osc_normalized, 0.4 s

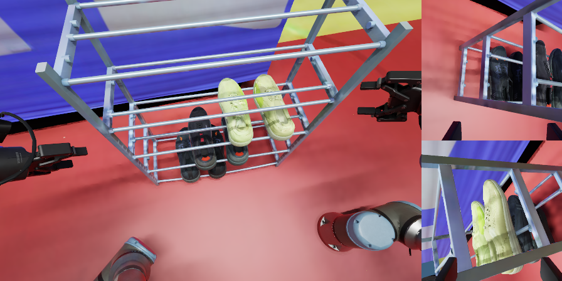R 334 -387 499, 53 70 -48, -30 -37 -88, 87. L 377 372 418, 26 -61 -75, -2 -78 62, 87. Camera 110 68 928, 42 -10 -90, -23 -97 0

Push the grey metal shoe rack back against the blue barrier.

[0.287, 0.107, 0.114, 0.276, -0.334, 0.062, -1.00, 0.364, -0.153, 0.347, -0.602, 0.140, -0.257, -1.00]
